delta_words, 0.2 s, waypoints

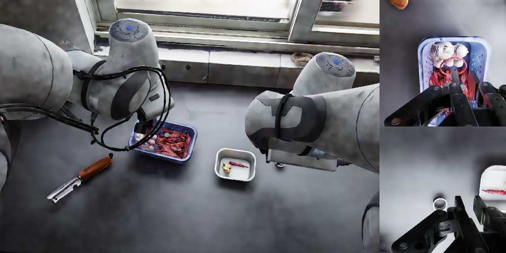R 202 884 404, -12 99 -6, -99 -11 12, 20. L -95 881 492, 3 100 -2, 25 1 97, 18. Camera 966, 0 87 49, 100 0 0

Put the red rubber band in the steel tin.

R left 20 down 8 away 1 tipnear 13 ccw 3 tipleft 6 close 1 L right 1 down 10 away 5 tipnear 5 ccw 1 tipright 4 close 1
